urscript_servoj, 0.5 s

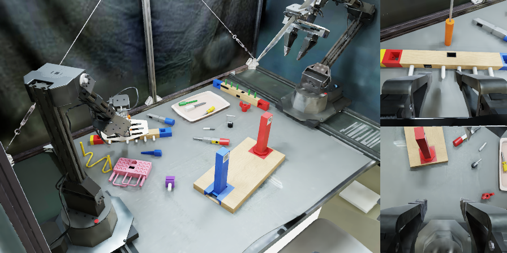R joints -1 -52 28 0 85 -1, -1 -292 305, 0 45 -89, 100 1 0, 40. L joints 33 -3 58 -71 -23 47, 255 222 55, 64 -34 -69, -45 -89 2, 33. Camera -573 586 755, 63 -49 -60, -62 -79 0
servoj([-0.0193, -0.9057, 0.4963, 0.0081, 1.4865, -0.0114]) # right
rq_move(91) # right
servoj([0.5786, -0.0485, 1.0194, -1.2329, -0.3971, 0.8129]) # left
rq_move(120) # left

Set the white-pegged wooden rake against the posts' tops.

servoj([-0.0218, -0.8828, 0.4952, 0.0097, 1.4783, -0.0101]) # right
rq_move(92) # right
servoj([0.5804, -0.0224, 1.0379, -1.1950, -0.4015, 0.7947]) # left
rq_move(125) # left
